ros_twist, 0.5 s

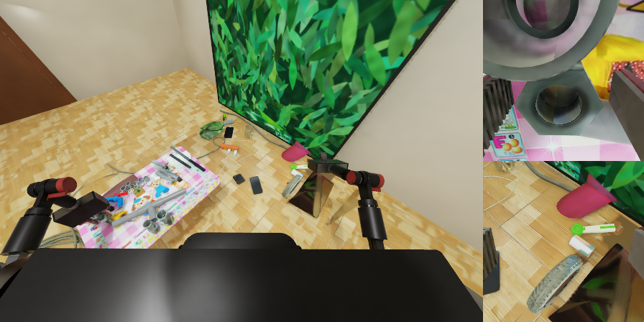R 617 -405 159, 76 -2 -64, -1 -100 2, 70. L 340 657 59, 0 0 -100, 69 -72 0, 52. Base. Camera 108 0 811, 61 -1 -79, 0 -100 1

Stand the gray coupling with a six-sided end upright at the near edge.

right_twist: {linear: {x: 0.000, y: 0.000, z: 0.000}, angular: {x: 0.00, y: 0.00, z: 0.00}}
right_gripper: {position: 0.070}
left_twist: {linear: {x: 0.001, y: 0.000, z: -0.011}, angular: {x: 0.00, y: 0.00, z: 0.00}}
left_gripper: {position: 0.022}
cmd_vel: {linear: {x: 0.000, y: 0.000}, angular: {z: 0.000}}
